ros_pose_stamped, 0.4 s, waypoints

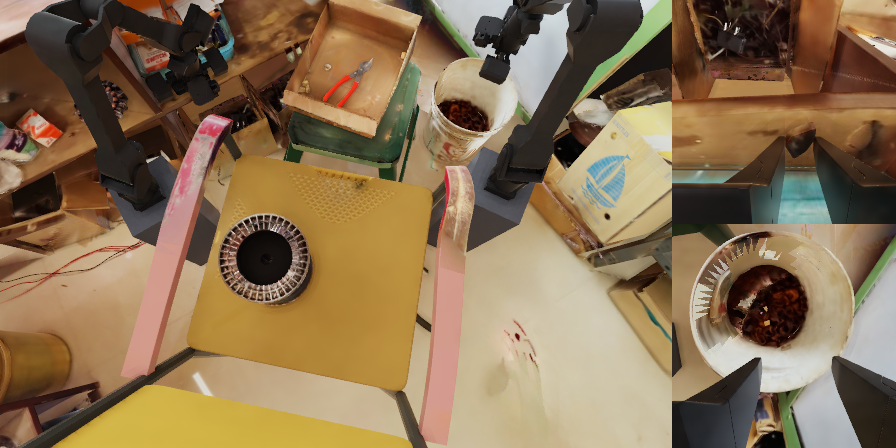R 347 -444 34, 16 -2 -99, 88 -45 15, 45. L 311 340 16, 23 27 -93, -54 83 11, 16. Camera -294 -11 903, 25 -1 -97, -3 -100 0
right_pose: {position: {x: 0.3474, y: -0.4442, z: 0.0336}, orientation: {x: 0.848, y: 0.524, z: 0.061, w: 0.050}}
right_gripper: {position: 0.0452}
left_pose: {position: {x: 0.3109, y: 0.3397, z: 0.0164}, orientation: {x: -0.271, y: 0.945, z: 0.101, w: 0.151}}
left_gripper: {position: 0.0158}

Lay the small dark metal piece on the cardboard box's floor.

right_pose: {position: {x: 0.3475, y: -0.4442, z: 0.0337}, orientation: {x: 0.848, y: 0.524, z: 0.061, w: 0.050}}
right_gripper: {position: 0.0449}
left_pose: {position: {x: 0.3107, y: 0.3398, z: 0.0474}, orientation: {x: -0.271, y: 0.945, z: 0.100, w: 0.152}}
left_gripper: {position: 0.0109}
